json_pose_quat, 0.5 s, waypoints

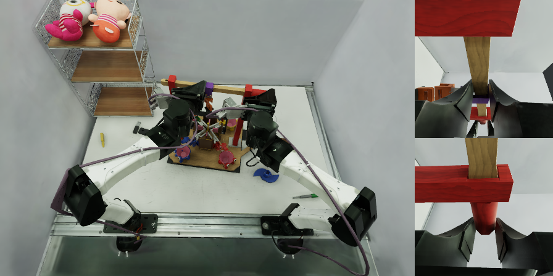R 352 -184 375, 99 -13 0, 0 0 100, 30. L 385 43 376, 99 -12 0, 0 1 100, 25. Camera -160 31 953, 51 -2 -86, 1 -100 3
{"right": {"position": [0.352, -0.184, 0.375], "rotation": [0.532, 0.532, 0.465, 0.467], "gripper": 0.030}, "left": {"position": [0.385, 0.043, 0.376], "rotation": [0.530, 0.528, 0.471, 0.467], "gripper": 0.025}}

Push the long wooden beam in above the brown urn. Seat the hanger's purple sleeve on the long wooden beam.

{"right": {"position": [0.352, -0.184, 0.376], "gripper": 0.060}, "left": {"position": [0.373, 0.047, 0.373], "rotation": [0.529, 0.529, 0.471, 0.467], "gripper": 0.031}}
